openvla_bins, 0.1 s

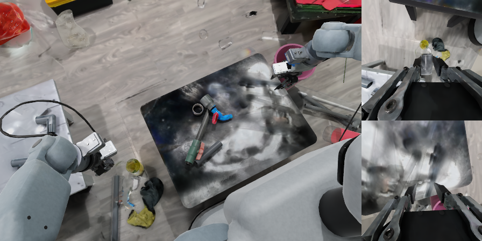R 380 -150 977, -19 28 94, -20 -95 25, 47. L -247 146 837, 14 21 97, 58 77 -26, 27. Camera 1215, 0 -31 -95

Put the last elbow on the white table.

121 136 125 126 126 123 123 116 131 127 128 126 123 40
